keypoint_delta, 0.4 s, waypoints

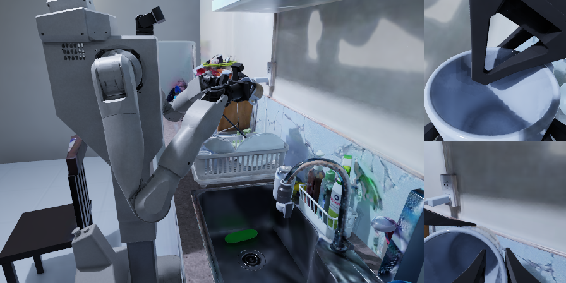R 165 186 1170, 72 -9 68, 69 1 -73, 19. L 162 210 1217, 82 11 -56, -31 91 -28, 79. Camera 826, 0 34 94, 100 0 0

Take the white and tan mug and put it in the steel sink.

R501500499512503487486502514 L500500500497510497504490503
